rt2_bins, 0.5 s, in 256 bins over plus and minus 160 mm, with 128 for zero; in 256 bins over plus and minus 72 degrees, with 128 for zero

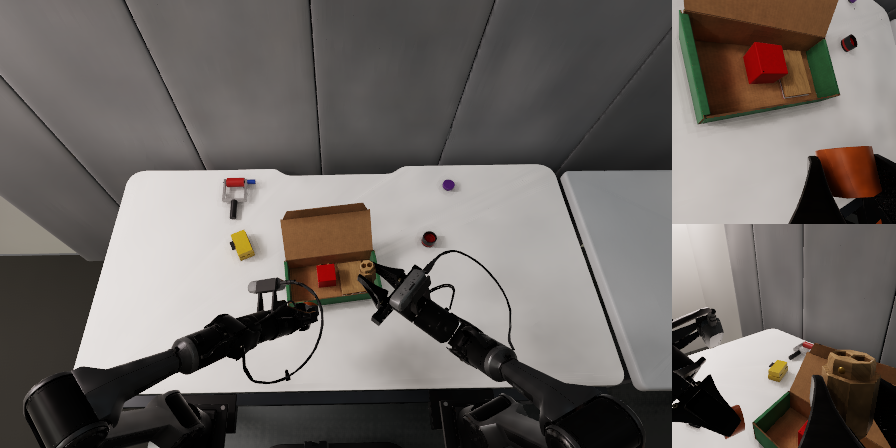R 263 -67 269, 64 77 -7, 76 -64 -6, 32. L 215 59 167, 44 -56 -70, -10 -81 58, 32. Camera -46 5 1025, 49 -1 -87, 0 -100 1

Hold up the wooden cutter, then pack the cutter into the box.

0 128 128 128 128 128 128 207 121 142 69 166 112 81 207
